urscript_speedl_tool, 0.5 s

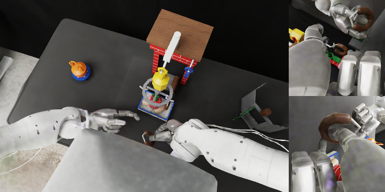R 31 759 92, -71 65 -27, -54 -74 -40, 13, tips -42 -88 192, -41 -106 192, -22 -77 96, -3 -81 91, 17 -87 82. L -55 721 136, 83 -38 -40, 51 80 31, 78, tips -53 60 198, -54 150 197, -17 82 97, 2 84 90, 22 86 82. Camera 875, 0 95 32, 100 0 0

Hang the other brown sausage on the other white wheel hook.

speedl(in_tool([-0.083, 0.102, 0.081, -0.30, -0.49, 0.81]), a=5) # right
rq_move(255) # right
set_thumb([0.000, 0.000, 0.000]) # right
set_index([0.000, 0.000, 0.000]) # right
set_middle([0.000, 0.000, 0.000]) # right
set_ring([0.000, 0.000, 0.000]) # right
set_little([0.000, 0.000, 0.000]) # right
speedl(in_tool([0.029, -0.050, -0.060, -0.48, 0.85, 0.72]), a=5) # left
rq_move(40) # left
set_thumb([0.000, 0.000, 0.000]) # left
set_index([0.000, 0.000, 0.000]) # left
set_middle([0.000, 0.000, 0.000]) # left
set_ring([0.000, 0.000, 0.000]) # left
set_little([0.000, 0.000, 0.000]) # left
